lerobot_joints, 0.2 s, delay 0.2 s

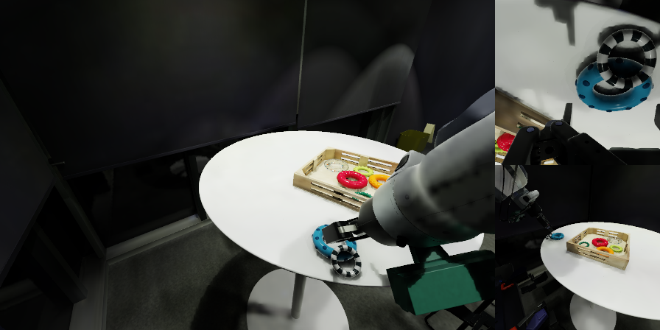R joints 42 6 -7 -145 -64 150 115, 436 235 69, 48 -23 -85, 37 93 -4, 82. Camera 279 552 403, 77 -42 -48, -49 -87 -4
{"j1.pos": 42.2, "j2.pos": 6.2, "j3.pos": -7.1, "j4.pos": -145.0, "j5.pos": -64.4, "j6.pos": 149.5, "j7.pos": 114.8, "grip.pos": 93}

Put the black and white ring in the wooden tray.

{"j1.pos": 45.4, "j2.pos": 6.3, "j3.pos": -4.5, "j4.pos": -145.9, "j5.pos": -65.4, "j6.pos": 145.7, "j7.pos": 125.1, "grip.pos": 93}
